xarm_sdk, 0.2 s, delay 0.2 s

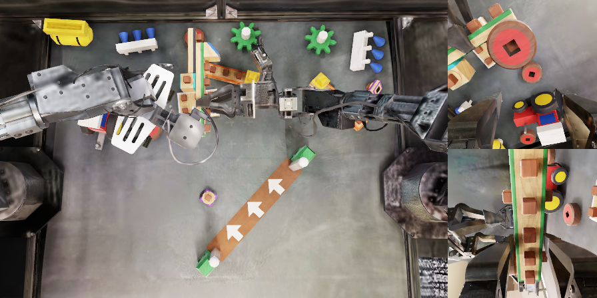R 176 39 128, -2 100 -8, -1 -8 -100, 31. L 139 129 169, 0 -5 -100, -90 44 -2, 64. Camera -6 -8 861, 12 1 -99, 0 -100 -1
right.set_servo_cartesian([176.2, 38.9, 128.1, -94.6, 0.6, 1.0])
right.set_gripper_position(408)
left.set_servo_cartesian([138.7, 128.5, 168.7, -178.9, -2.5, -116.4])
left.set_gripper_position(839)

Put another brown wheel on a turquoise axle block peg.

right.set_servo_cartesian([176.1, 38.9, 128.1, -94.7, 0.7, 1.0])
right.set_gripper_position(0)
left.set_servo_cartesian([145.9, 153.5, 145.2, -179.5, -0.5, -134.1])
left.set_gripper_position(850)
